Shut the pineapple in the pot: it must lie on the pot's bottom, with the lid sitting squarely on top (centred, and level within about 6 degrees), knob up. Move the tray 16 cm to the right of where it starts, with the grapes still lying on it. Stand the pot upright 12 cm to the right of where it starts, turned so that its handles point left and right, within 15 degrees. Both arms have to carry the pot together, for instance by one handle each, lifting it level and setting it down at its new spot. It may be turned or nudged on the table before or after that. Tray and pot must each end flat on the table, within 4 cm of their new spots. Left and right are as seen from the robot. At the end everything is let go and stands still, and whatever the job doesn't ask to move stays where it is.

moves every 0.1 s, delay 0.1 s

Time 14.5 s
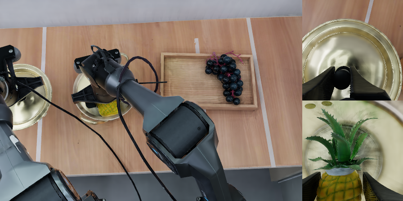C570 R474722328496600504596503526061 L423695324490594533594499533023

R502481497
R503468497501500501500
R502457498503500503500
R502458498503500503500
R510462499504495503500
R520465500505490503500
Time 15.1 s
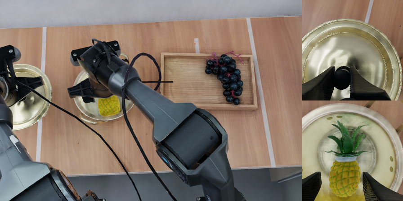C570 R474709328493599508596505527061 L423695324490594533594499533023

R531473501505483501495
R541483501504478499495
R544491500503476497495
R544494500502475497500
R542497501502475498495
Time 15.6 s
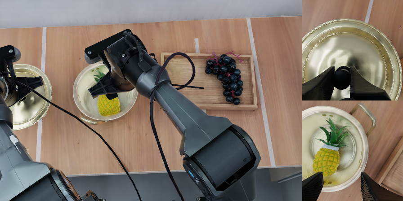C570 R488699330490599512586503551054 L423695324490594533594499533023

R542499501503474499500
R542501501503474499495 L511500500500502500500
R542501502503474499500 L522500500500504500500
R540501502503476499500 L535502499500507500500
R537501502503477499500 L543504498499508500500
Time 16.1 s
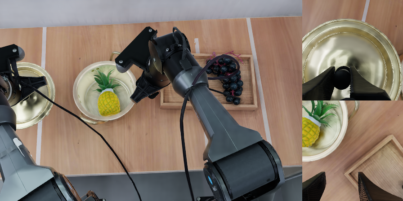C570 R506699331487598512563499578048 L426694324490593534595499530023

R527501501502482500500 L535505497499506500500
R526502500502482500494 L534504498499506500500
R529503500503481500494 L537505498499506500500
R525503500502484500500 L532505498499505500500
R526504501502483500500 L533505498499506500500
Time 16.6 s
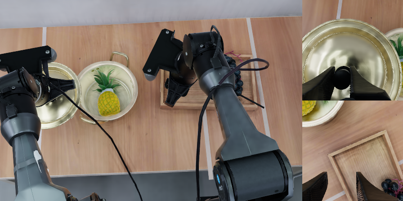C570 R519699333486598512539495592042 L442694324494593535598498520023

R526505501502483501500 L533504498499506501500
R524506500502484501500 L531504498499506501500
R522507499502486501494 L526504498499504501500
R518507499501487501494 L521504498499503501500
R516506500501489501500 L518504498499503501500
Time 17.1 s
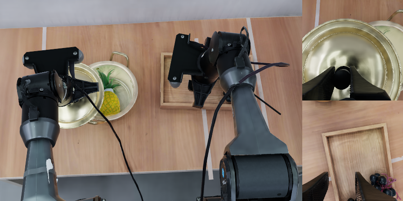C570 R530701334483598512519491598038 L455694325497593535599499512023

R513506500500491501500 L514504498
R510506499500493501500 L511505497499502501500
R508506499499494501500 L509505497
R507506499499495501500 L506504498
R507506499499495501500 L503504499
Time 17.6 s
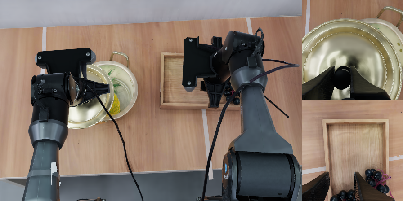C570 R536702334483598513507488599037 L460695324498594535600499509023

R507505499499495502500 L502503499
R505505499499496502500 L501503499
R502504499499498502500 L501504499
R500504498 L501504499
R499503499 L500503498
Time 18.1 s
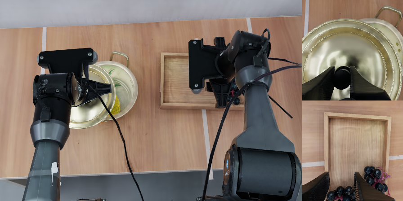C570 R538702334482598512501488599037 L461695325498594535600499509023

R499503499 L500503498
R499503498 L500504499
R499503498 L500504499
R498503498 L500504499
R498503498 L500504499
R498503498498500502500 L500504499
R498503498498500502500 L500504498
R498503498 L500503499
R498503498 L500502500
R498503498498500502500
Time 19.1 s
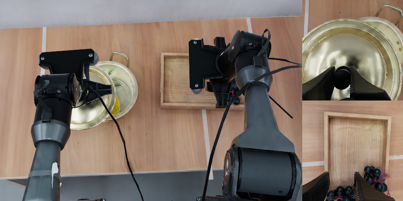C570 R538702335482598512501488599037 L461695324497594535600499509023

R499503499
R500502499
hold
hold
hold
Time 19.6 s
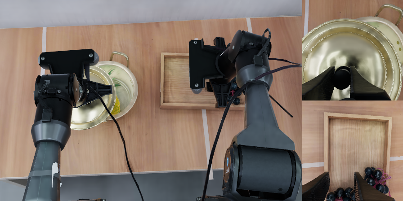C570 R538703335481598512501488599037 L461695324497594535600500509023

R499509495497501496500 L510502507500501500490
R499517490495501492500 L520503514
R500527484492501487492 L528504521
R501533482490501483492 L532503527
R502528485492501485500 L527502524
R502527489494501487500 L518512517
